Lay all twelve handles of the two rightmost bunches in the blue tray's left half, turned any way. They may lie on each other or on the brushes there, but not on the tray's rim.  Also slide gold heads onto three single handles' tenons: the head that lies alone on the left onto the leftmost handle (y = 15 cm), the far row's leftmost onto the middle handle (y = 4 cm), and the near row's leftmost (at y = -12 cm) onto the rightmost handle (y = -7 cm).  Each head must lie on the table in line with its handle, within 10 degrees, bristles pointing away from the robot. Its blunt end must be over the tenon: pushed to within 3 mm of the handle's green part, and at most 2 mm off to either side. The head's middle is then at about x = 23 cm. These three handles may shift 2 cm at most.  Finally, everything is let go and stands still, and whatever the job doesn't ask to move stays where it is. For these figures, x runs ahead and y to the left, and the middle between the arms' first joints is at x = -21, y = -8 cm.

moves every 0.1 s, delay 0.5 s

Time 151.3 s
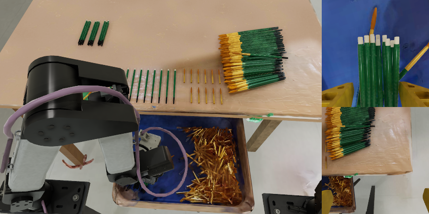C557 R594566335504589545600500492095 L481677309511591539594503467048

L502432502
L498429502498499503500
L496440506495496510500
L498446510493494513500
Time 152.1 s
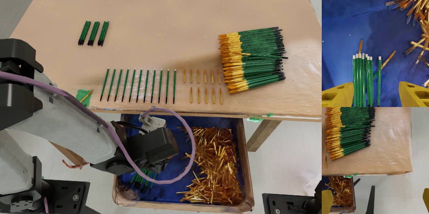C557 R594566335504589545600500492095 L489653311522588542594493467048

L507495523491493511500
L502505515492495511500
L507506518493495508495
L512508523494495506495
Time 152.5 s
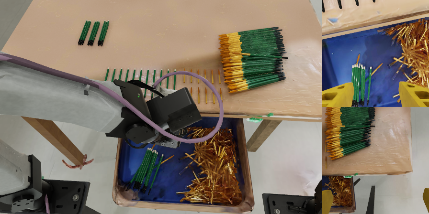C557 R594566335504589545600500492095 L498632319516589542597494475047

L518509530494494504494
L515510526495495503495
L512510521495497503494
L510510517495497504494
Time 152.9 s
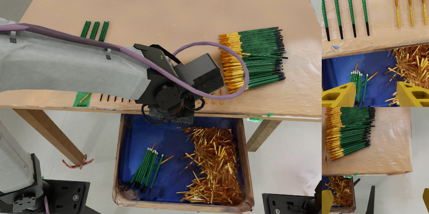C557 R594566335504589545600500492095 L503626326509592539598498482043

L511510517495498504494
L508511515495498504494
L504512512495498504500
L502511509495498503500
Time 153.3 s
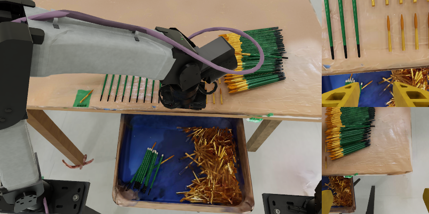C557 R594566335504589545600500492095 L510626335506593538599499487035

L501511508495498503500
L501511508496499503500
L502512508496499503500
L502512508496499503500
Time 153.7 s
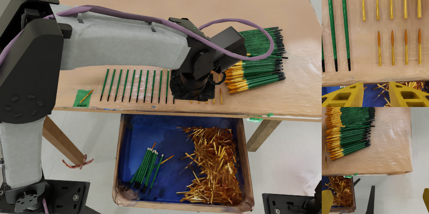C557 R594566335504589545600500492095 L515626340504593537599499490026

L501512507496499503500
L499512505496499503500
L497512503496499503500
L497512502496499503500
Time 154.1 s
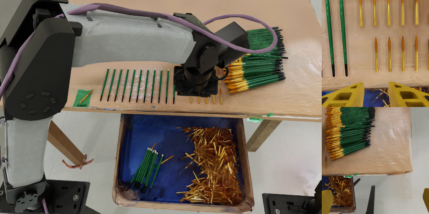C557 R594566335504589545600500492095 L516626343504593536600499491026

L497512502496499503500
L498512502496499502500
L497510502497500502500
L498506500
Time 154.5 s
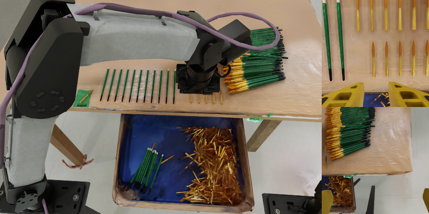C557 R594566335504589545600500492095 L518626344503593536600500492026

hold
hold
hold
hold
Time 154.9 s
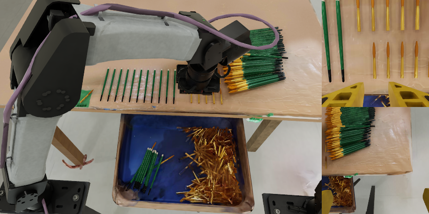C557 R594566335504589545600500492095 L517628345502594534600501492026

L500509501500500500495
L499516502500500500495
L499521503500500500494
L497522503500501500494
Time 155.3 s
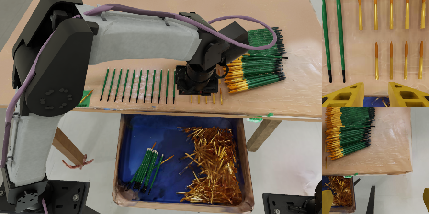C557 R594566335504589545600500492095 L517629345501595533600502493026

L496521503500500501495
L497514502
L498512502
L497512501
L497514500
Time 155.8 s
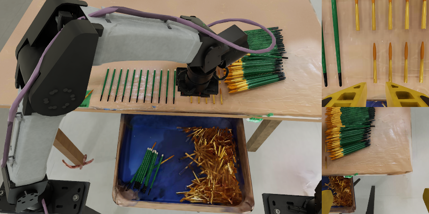C557 R594566335504589545600500492095 L517632345501595533600501492018

L496516500
L496516500
L496512500
L496509500
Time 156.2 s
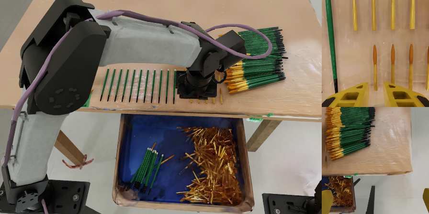C557 R594566335504589545600500492095 L517635346501595533600501492015

L496506500
L496506500
L495506499
L495506499
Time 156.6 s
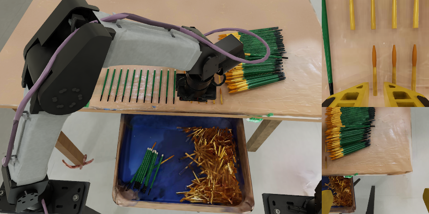C557 R594566335504589545600500492095 L517638346501595532600502492015

L495505500
L498502501
hold
hold
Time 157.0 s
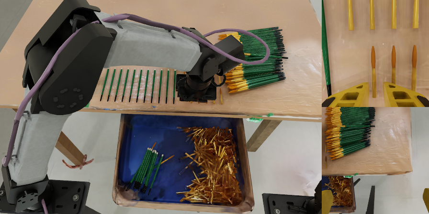C557 R594566335504589545600500492095 L517638346501594533600501492015

hold
hold
hold
L499500500500500500495
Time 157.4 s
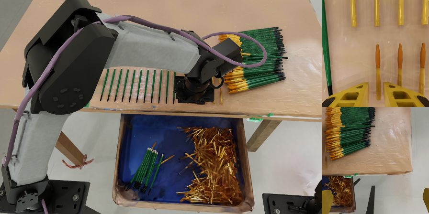C557 R594566335504589545600500492095 L516640346501595532600502492015

L499500500500500500495
L499499500500500500495
L499499500500500500495
L499499500500500500495
L499499500500500500495
hold
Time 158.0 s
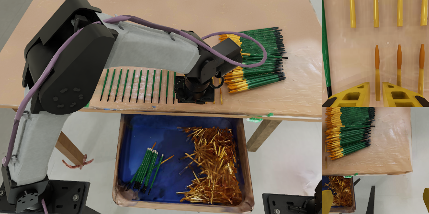C557 R594566335504589545600500492095 L516640346501595532600502492012

hold
hold
L503478503503500496507
L508457507507500491500
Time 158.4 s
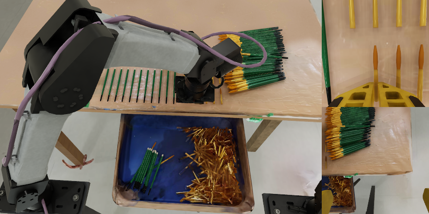C557 R594566335504589545600500492095 L517640346501595533600501492004

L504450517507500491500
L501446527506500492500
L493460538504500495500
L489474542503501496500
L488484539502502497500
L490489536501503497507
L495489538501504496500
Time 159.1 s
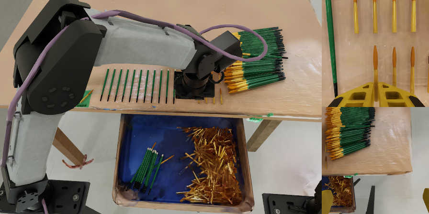C557 R594566335504589545600500492095 L516634348505594535600498492004

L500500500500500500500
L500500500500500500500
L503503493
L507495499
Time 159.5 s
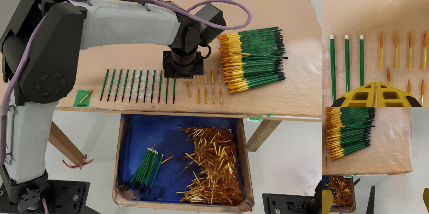C557 R594566335504589545600500492095 L509629361504593537600498495000

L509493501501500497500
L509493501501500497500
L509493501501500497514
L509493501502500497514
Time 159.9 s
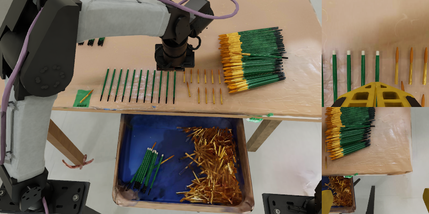C557 R594566335504589545600500492095 L505629366502593537600499496000

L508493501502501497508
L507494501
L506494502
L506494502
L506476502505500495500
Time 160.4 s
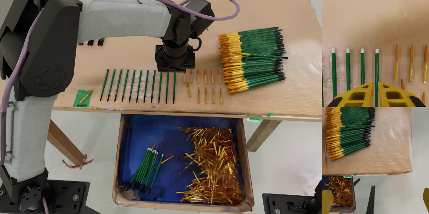C557 R594566335504589545600500492095 L505629365502593537600499496009

L506459502508500492500
L513468490505497494506
L517481482501495497506
L518500477497494501500
L510516476494494505507
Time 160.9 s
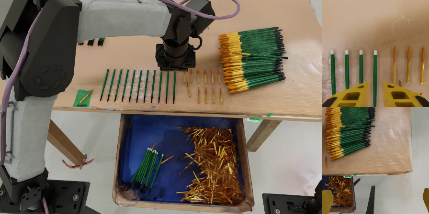C557 R594566335504589545600500492095 L506628366503593537600498496013

L502527480493493508507
L496531484493493509500
L495527487494494509500
L496521489496495507500
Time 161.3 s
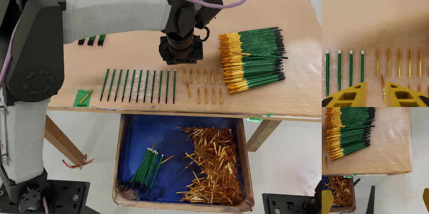C557 R594566335504589545600500492095 L512618363510590542599490497019

L497517491497496506500
L496517491497497507500
L496518492497497507500
L496519492497497507500
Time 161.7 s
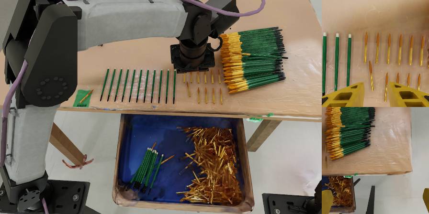C557 R594566335504589545600500492095 L516622358507592538600492501025

L495519492497497507500
L494517494497498507500
L493514497498499506500
L491513498498499506500
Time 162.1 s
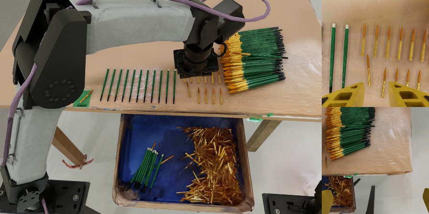C557 R594566335504589545600500492095 L518623355505593537600493504025

L491513498498499506500
L491513498498499506500
L492512498499499505500
L494508499499500504500
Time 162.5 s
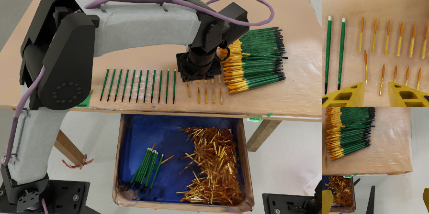C557 R594566335504589545600500492095 L519625354504594535600494506025

L496503500
L497502499
L499502500
hold
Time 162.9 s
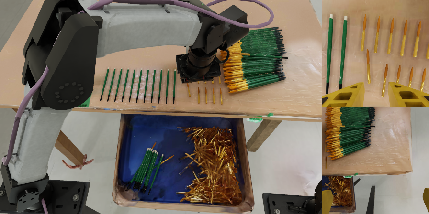C557 R594566335504589545600500492095 L518627353501594534600497507025

hold
hold
hold
hold
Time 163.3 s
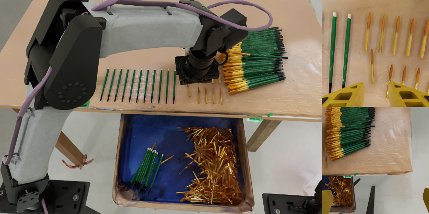C557 R594566335504589545600500492095 L517628353498594534600499507025

L499509498500500500495
L498517497500500501495
L497523497499499501494
L497524496499499501494
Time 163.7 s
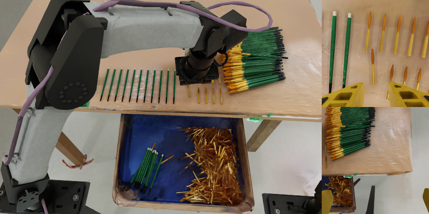C557 R594566335504589545600500492095 L517628353498594534600500507025

L499521497500499500495
L500515498
L502511499
L502511499
L501513498
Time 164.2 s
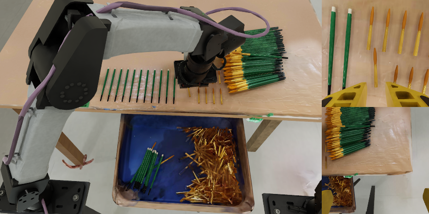C557 R594566335504589545600500492095 L516632352497594533600501507018

L500515497
L500515498
L500512498
L500508498
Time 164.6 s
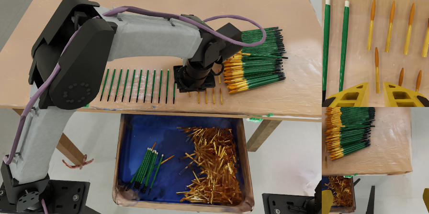C557 R594566335504589545600500492095 L515636352496594533600501507015

L501505498
L500504498
L500505497
L500504497
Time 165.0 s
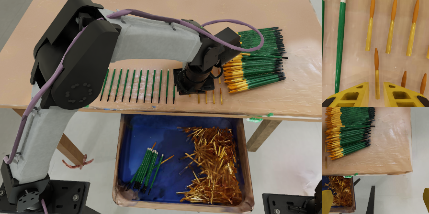C557 R594566335504589545600500492095 L515639352496594533600501507015

L500504497
L500502499
hold
hold
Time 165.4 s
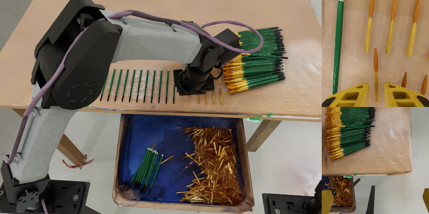C557 R594566335504589545600500492095 L515639352497594533600501507015

hold
L499501500500500501495
L499501500500500501495
L499501500499500501495
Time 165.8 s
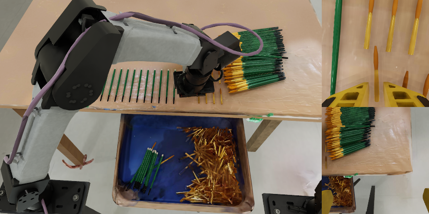C557 R594566335504589545600500492095 L515640352497594533600501508015

L499501499499501501495
L499501499499501501495
L499500499499500501495
hold
hold
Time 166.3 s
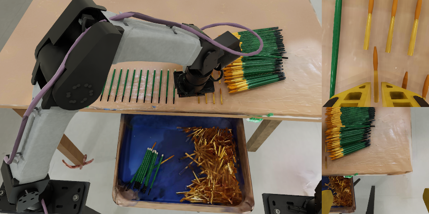C557 R594566335504589545600500492095 L516640352497594533600501508010

L500500500500501500507
L504479503503501496500
L509458507507500492500
L504451517506500492500
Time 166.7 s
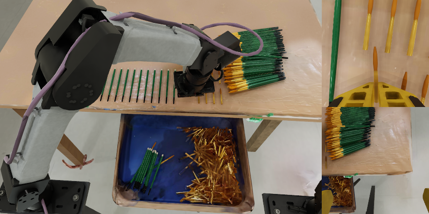C557 R594566335504589545600500492095 L516640352497594534600501508004

L500444527506500492500
L495449538506501492500
L485459545505501493500
L479470545504501494500
L481477543503504495500
L486478543503506495500
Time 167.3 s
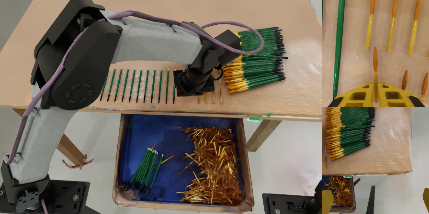C557 R594566335504589545600500492095 L516638352497594534600501508004

L493480539503507494500
L495488536502513497500
L496499531499517501500
L499503524498517502500
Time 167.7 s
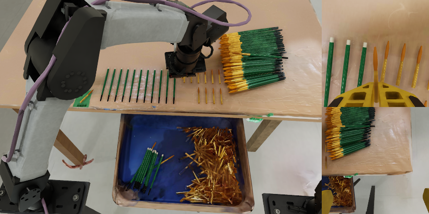C557 R594566335504589545600500492095 L509633365497594535600500510004

L504505515499513501500
L507504507500508499500
L510503504501505497500
L511501505502503496500
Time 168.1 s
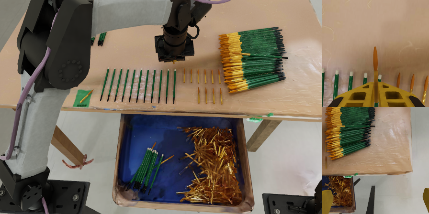C557 R594566335504589545600500492095 L504629376500593536600498504004

L512500505503502495500
L512500505503502495500
L512502505503502495500
L511503504502502496500
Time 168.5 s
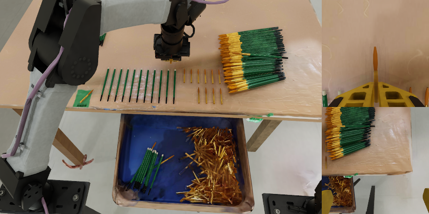C557 R594566335504589545600500492095 L503634380499595532600503494004

L511504502502502496500
L511504500502502497500
L512500501502502496500
L511499501502501496500
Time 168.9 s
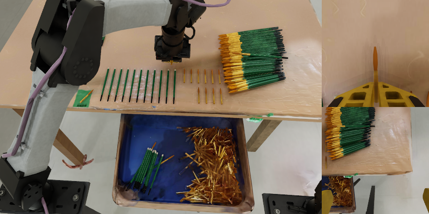C557 R594566335504589545600500492095 L503636380500594533600503494004

L509498502502501496500
L508497503502501496500
L508496503502501496500
L507496503502501496500
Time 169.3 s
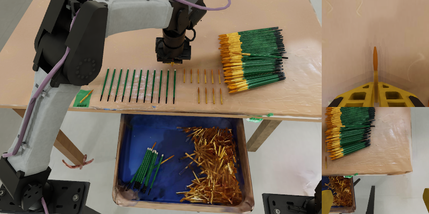C557 R594566335504589545600500492095 L504638381500594533600503493004

L507496502502501497500
L505497501
L503497500
L502497499
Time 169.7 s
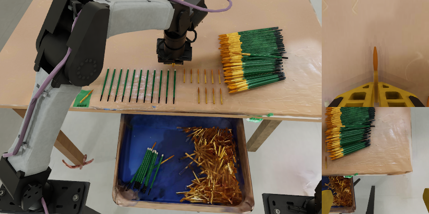C557 R594566335504589545600500492095 L505638380500594533600503493004

L500497500
L500496500
L500496500
L500496500
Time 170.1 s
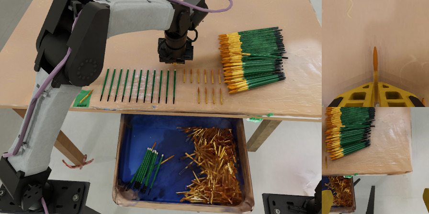C557 R594566335504589545600500492095 L506638381502594534600500492004

L500496500
L500496501
L500496501
L500496501
L500496501
L500496501
L500496501
L500496501
L500496501
L500496501
L500496501
L500497500
L500498500
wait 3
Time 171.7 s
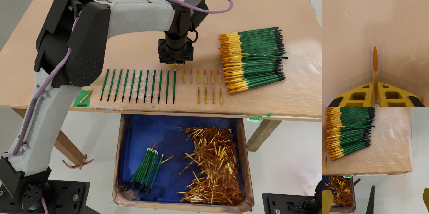C557 R594566335504589545600500492095 L506638381503594534600500492004

hold
L499504498
L499506497499500500500
L499507495498500501500
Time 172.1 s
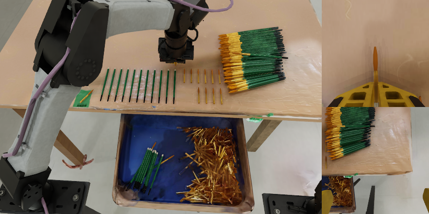C557 R594566335504589545600500492095 L507637381503594535600500492004

L500507494
L501506493498500501500
L500507492497500502500
L500506492497499502500
L499506493497499502500
L499505494
L500505496
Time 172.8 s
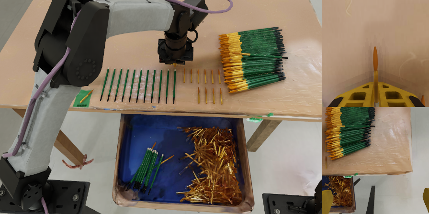C557 R594566335504589545600500492095 L506638380502594534600500492004

L500505497
L500504497
L500504498
L500504498
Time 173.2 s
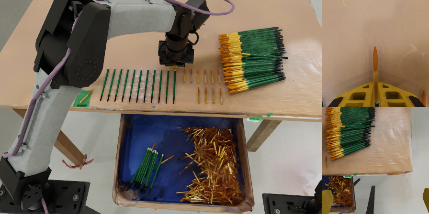C557 R594566335504589545600500492095 L506639378501595532600502491004

L500504498
L500504498
L500504499
L500504499
L499504499
L499504500
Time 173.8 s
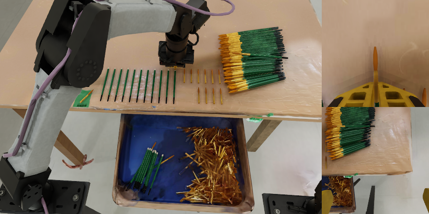C557 R594566335504589545600500492095 L506639378501595532600502491004

L500504500
L499504500
L500503500
L499503500
